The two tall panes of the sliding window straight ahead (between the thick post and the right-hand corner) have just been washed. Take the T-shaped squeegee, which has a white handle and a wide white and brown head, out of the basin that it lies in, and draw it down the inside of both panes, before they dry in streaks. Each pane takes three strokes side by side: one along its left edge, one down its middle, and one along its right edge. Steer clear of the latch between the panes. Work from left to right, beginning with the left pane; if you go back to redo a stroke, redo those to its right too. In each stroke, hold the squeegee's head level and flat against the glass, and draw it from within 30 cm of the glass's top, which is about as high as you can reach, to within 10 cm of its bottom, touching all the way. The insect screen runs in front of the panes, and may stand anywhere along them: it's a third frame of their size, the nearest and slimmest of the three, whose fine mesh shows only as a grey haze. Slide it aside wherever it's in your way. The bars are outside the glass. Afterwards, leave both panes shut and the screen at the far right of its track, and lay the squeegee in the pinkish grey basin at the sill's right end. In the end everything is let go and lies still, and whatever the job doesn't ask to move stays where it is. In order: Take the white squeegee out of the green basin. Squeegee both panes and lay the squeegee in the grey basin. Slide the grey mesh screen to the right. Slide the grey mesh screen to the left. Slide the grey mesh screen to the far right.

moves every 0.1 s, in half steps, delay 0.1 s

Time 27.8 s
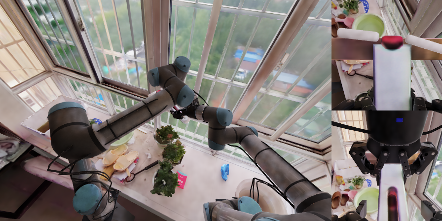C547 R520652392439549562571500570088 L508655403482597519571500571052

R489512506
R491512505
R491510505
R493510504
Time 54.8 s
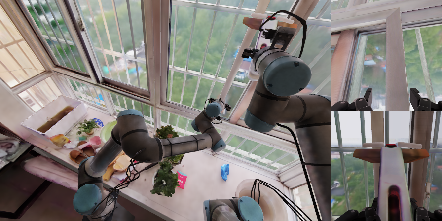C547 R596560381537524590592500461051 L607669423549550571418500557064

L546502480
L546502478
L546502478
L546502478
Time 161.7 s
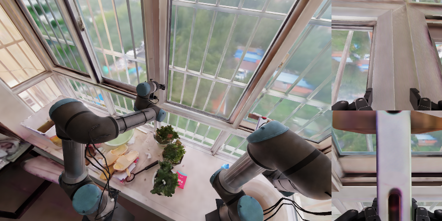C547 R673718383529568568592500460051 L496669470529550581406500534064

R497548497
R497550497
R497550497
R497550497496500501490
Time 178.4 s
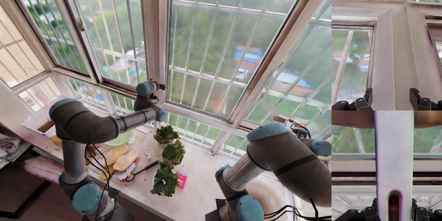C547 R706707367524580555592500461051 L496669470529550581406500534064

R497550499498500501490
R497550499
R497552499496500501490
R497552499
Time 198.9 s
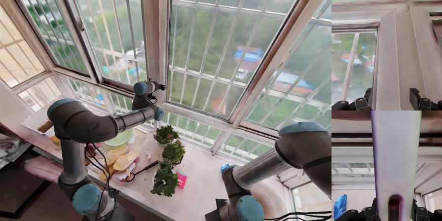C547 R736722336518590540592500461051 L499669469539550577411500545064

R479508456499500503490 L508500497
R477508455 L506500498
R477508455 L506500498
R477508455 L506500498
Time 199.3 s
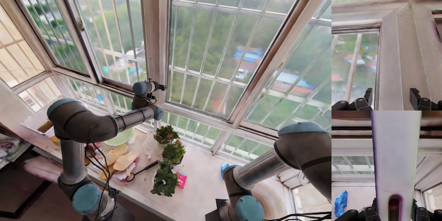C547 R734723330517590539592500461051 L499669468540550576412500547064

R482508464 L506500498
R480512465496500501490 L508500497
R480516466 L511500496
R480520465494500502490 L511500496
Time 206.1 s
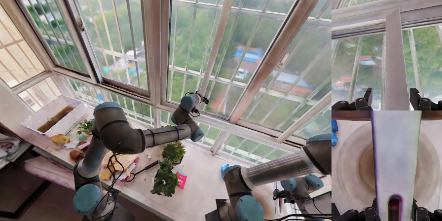C547 R708785294488598485592505460051 L576669436549550571418500557064

R485538486489500506490 L550502479
R488532489491500503490 L540502482
R488532489491500503490 L540502482
R488534489491500503490 L540502482
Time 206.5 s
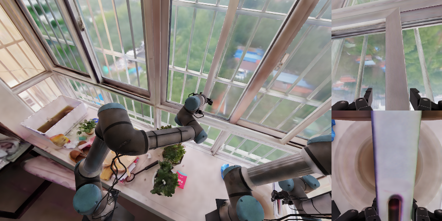C547 R706789293487597482592505460051 L581669434549550571418500557064

R487536487491500505490 L544502481
R487538487491500505490 L546502480
R487538485491500505490 L547502478
R485538486491500505490 L547502478
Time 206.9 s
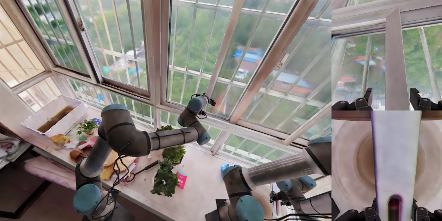C547 R705793291485596478591505460051 L586669432549550571418500557064

R485538486491500505490 L547502478
R485538486489500506490 L549502477
R488532489491500505490 L542502482
R488532489491498505490 L542502482
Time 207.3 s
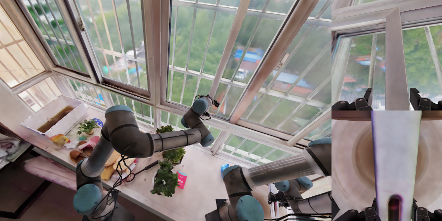C547 R704797290483595475591505460051 L591669430549550571418500557064

R488532489491498505490 L542502482
R487534487491498505490 L544502481
R487536485491500505490 L546502480
R485538486491500505490 L548502480
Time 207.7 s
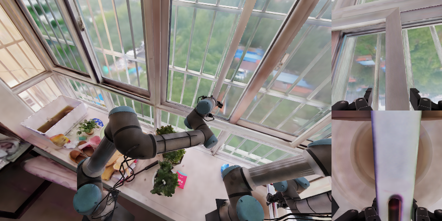C547 R703801288482594472591506460051 L596669428549550571418500557064

R485538486491500505490 L547502478
R485538486489500506490 L547502478
R485538486489500506490 L547502478
R488532489491500505490 L540502482
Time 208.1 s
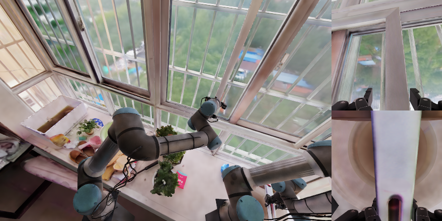C547 R701805287480593468591506460051 L601669426549550571418500557064

R491522492494500502490 L540502482
R494514496 L542502482
R495508497 L544502481
R497506499 L546502478
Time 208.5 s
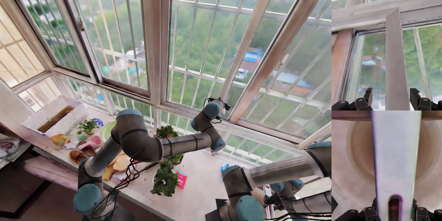C547 R700808286479592466591506460051 L607669424549550571418500557064

R496504499 L547502478
R496502499 L547502478
L549502477
L549502477
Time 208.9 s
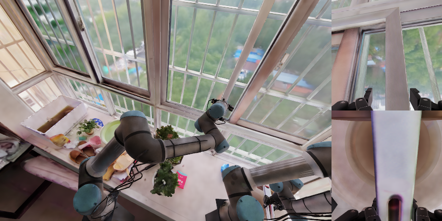C547 R700808286479592466591506460051 L611669422549550571418500557064

L540502482
L540502482
L542502480
L544502479
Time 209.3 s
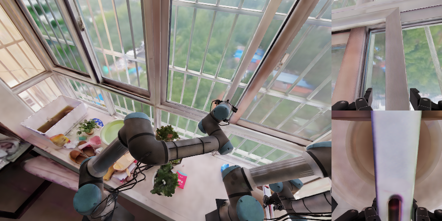C547 R700808286479592466591506460051 L616669420549550571418500557064

L546502478
L547502478
L549502477
L549502477
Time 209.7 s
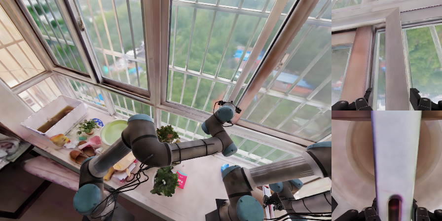C547 R700808286479592466591506460051 L621669417549550571418499557064

L547502478
L540502482
L539502483
L537502484
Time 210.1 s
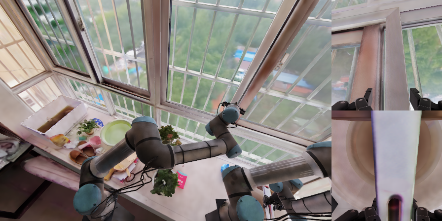C547 R700808286479592466591506460051 L627669415549550571418500557064

L535502484
L535502484
L531502485
L529502486
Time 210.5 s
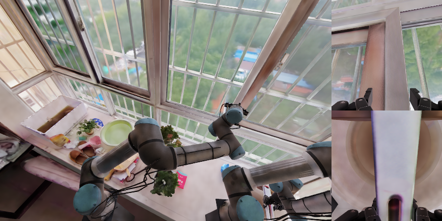C547 R700808286479592466591506460051 L630669414549550571418500557064

L527502487
L525502487
L523502488
L520502489
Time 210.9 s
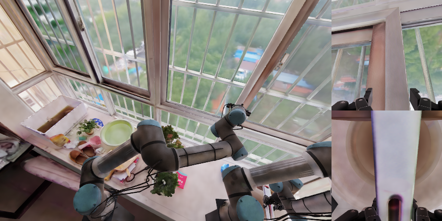C547 R700808286479592466591506460051 L633669412549550571418499557064

L518502490
L518502490
L516502491
L516502491
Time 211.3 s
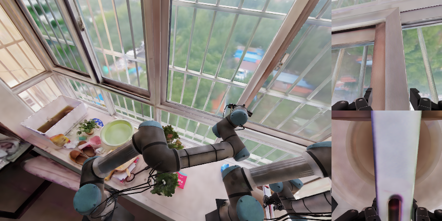C547 R700808286479592466591506460051 L635669412549550571418499557064

L514502491
L513502494
L513502494
L511502494
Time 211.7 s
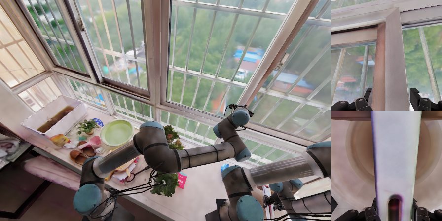C547 R700808286479592466591506460051 L636669411549550571418500557064

L511502494
L511502494
L511502494
L511502494
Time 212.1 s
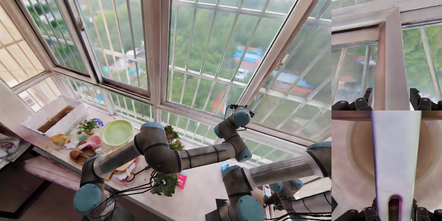C547 R700808286479592466591506460051 L637669411549550571418500557064

L511502494
L509502495
L509502495
L509502495
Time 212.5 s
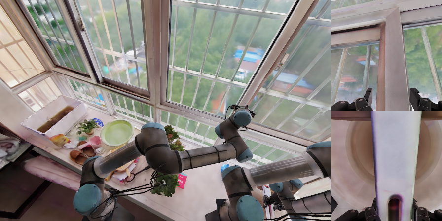C547 R700808286479592466591506460051 L638669410549550571418500557064

L507502496
L505502496
L503502497
L503502497
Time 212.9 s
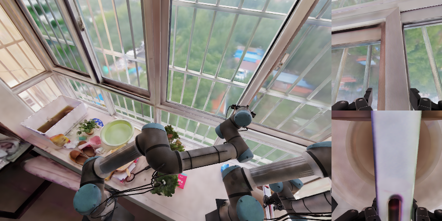C547 R700808286479592466591506460051 L639669410549550571418500557064

L503502497
L503502497
L501502497
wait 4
R499512498
R499524496
R498536494
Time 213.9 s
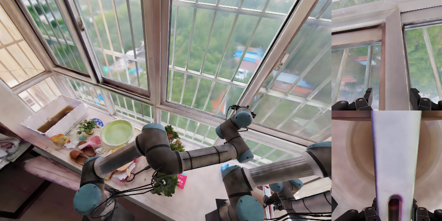C547 R700809286479592466591506460051 L639670410549550571418499557064

R497544492
R497546491
R497548491
R497540492
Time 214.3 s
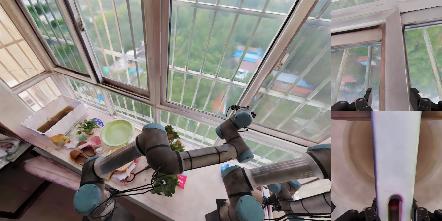C547 R699814285479592466591506460051 L639670410549550571418499557064

R499540492
R499542492
R499544492
R498546494
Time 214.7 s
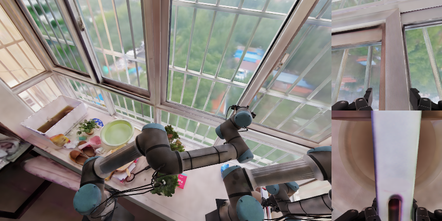C547 R699819284479592466591506460051 L639670410549550571418499557064

R498548494
R498550494
R498540494
R498540494
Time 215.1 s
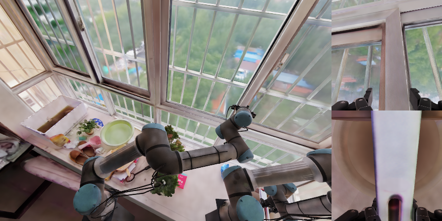C547 R699824283479592466591506460051 L639670410549550571418500557064

R499542496
R499544496
R499548498
R499550498
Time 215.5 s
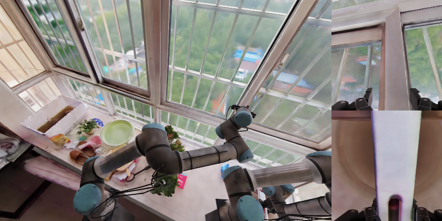C547 R699829283479592466591506460051 L639669410549550571418500557064

R499550498
R499540498
R499538498
R499536498
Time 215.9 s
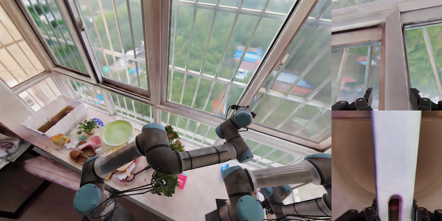C547 R699835283479592466591506460051 L639669410549550571418500557064

R499536498
R499536498
R499534498
R500532500
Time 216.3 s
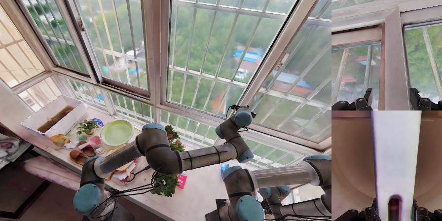C547 R699839283479592466591506460051 L639669410549550571418500557064

R500528500
R500526500
R500524500
R500522500
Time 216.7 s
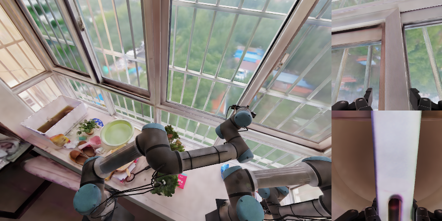C547 R699843283479592466591506460051 L639669410549550571418500557064

R500520500
R500518500
R500514500
R500512500
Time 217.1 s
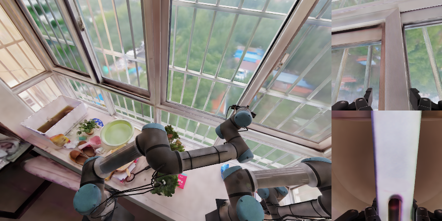C547 R699844283479592466591506460051 L639669410549550571418500557064

R500510500
R500510500
R500510500
R498510501
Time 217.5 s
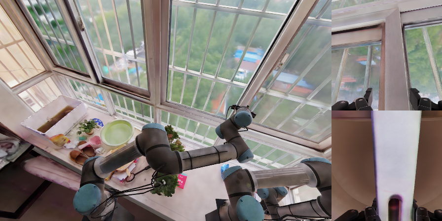C547 R699846283479592466591506460051 L639669410549550571418500557064

R498510501
R498510501
R500510500
R500508500
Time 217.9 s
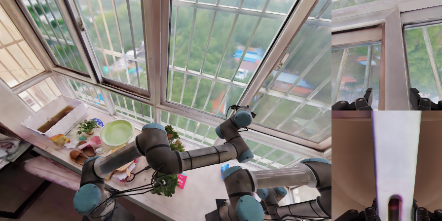C547 R699847283479592466591506460051 L639669410549550571418500557064

R500508500
R500508500
R500508500
R500508500
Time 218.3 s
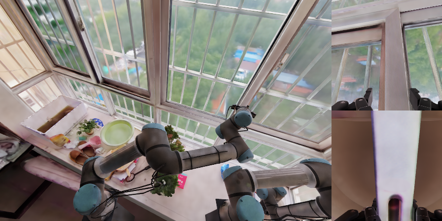C547 R699848283479592466591506460051 L639669410549550571418500557064

R500508500
R500506500500500500537
R500504500500500500537
R498504501500500500537
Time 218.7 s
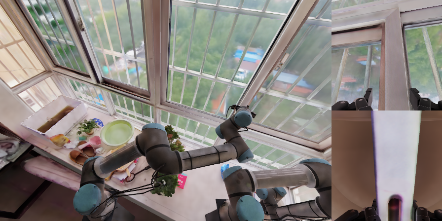C547 R699848283479592466591506460052 L639669410549550571418500557064

R498502501500500500537
R498502501500500500535
R500500500500500500519
R500500500500500500505
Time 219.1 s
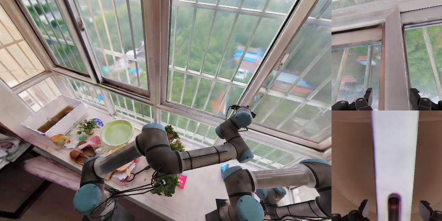C547 R699849283479592466591506460088 L639669410549550571418500557064

hold
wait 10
R500452500 L482466477
R500404500 L461432454
R500360500 L438394441500500500524
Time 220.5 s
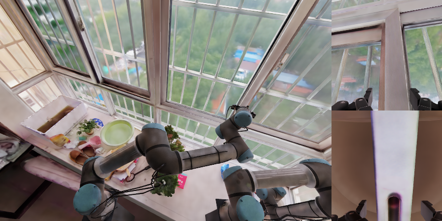C547 R699846283479592466591506460088 L638669409549551571418499557064

R500330500 L423366433499500498524
R497316499 L411354435500500500524
R497356499 L427384451500500500524
R497352499 L423382454502500499515
